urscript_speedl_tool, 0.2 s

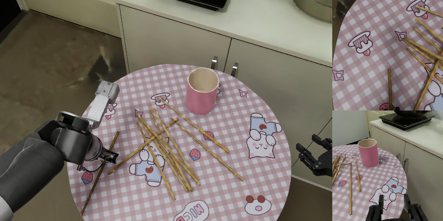R 322 685 334, -45 36 82, 88 0 48, 38. L -155 809 359, 8 96 26, 95 0 -30, 15. Camera 823, 0 85 53, 100 0 0

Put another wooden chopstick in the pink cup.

speedl(in_tool([0.031, -0.049, 0.084, 0.10, -0.70, -0.04]), a=5) # right
rq_move(202) # right
speedl(in_tool([0.019, -0.004, -0.081, 0.02, 0.00, -0.05]), a=5) # left
rq_move(201) # left
